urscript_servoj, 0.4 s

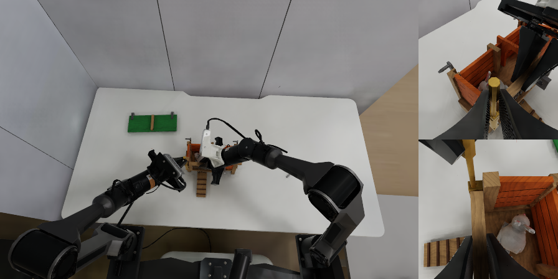R joints 42 108 -64 55 30 -88, 256 62 127, 4 64 -76, 100 -5 0, 11. L joints -18 70 -14 51 -30 -30, 248 132 172, 60 -62 -50, -72 -69 -1, 8. Camera -32 36 968, 42 1 -91, 4 -100 1
servoj([0.7362, 1.8875, -1.1138, 0.9574, 0.5226, -1.5412]) # right
rq_move(227) # right
servoj([-0.3099, 1.2251, -0.2419, 0.8852, -0.5282, -0.5289]) # left
rq_move(233) # left

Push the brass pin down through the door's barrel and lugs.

rq_move(255) # right
servoj([-0.3044, 1.3048, -0.2132, 0.7716, -0.6008, -0.3897]) # left
rq_move(239) # left
